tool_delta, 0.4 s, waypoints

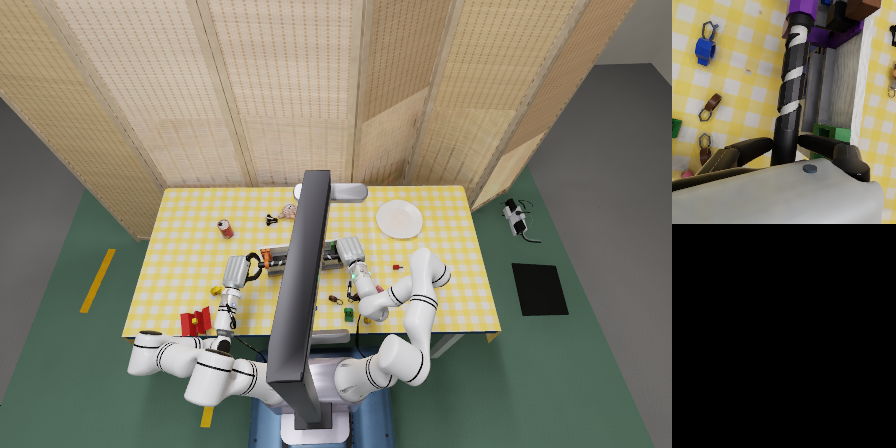R 16 1168 595, -36 92 14, -25 -24 94, 22, tips -7 78 132, -5 124 139, -14 89 85, -32 88 81, -51 93 79. L -262 1170 560, 71 55 44, -13 -51 85, 22, tips 13 73 133, 16 119 139, 20 86 84, 37 87 77, 56 94 73. Camera 1365, 1 85 53, 100 -1 0

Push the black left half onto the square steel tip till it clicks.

R501500500500500500478t500500500i500499500m500500500 L494499507500500500478i500500500m500500500
